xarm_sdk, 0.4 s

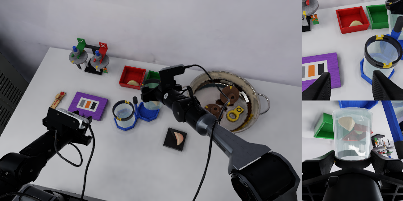R 439 69 124, 60 54 -59, -55 81 18, 77. L 241 244 199, 82 -18 -55, -22 -98 -1, 39. Camera 22 -10 796, 47 10 -88, 20 -98 0
right.set_servo_cartesian([439.3, 68.9, 124.3, 163.0, 52.2, -159.3])
right.set_gripper_position(654)
left.set_servo_cartesian([241.5, 244.2, 198.9, -179.4, -56.9, -13.3])
left.set_gripper_position(333)

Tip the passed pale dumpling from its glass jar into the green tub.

right.set_servo_cartesian([475.5, 70.9, 125.2, 133.0, 28.4, -176.5])
right.set_gripper_position(309)
left.set_servo_cartesian([241.4, 244.2, 199.2, -179.4, -57.0, -13.4])
left.set_gripper_position(341)
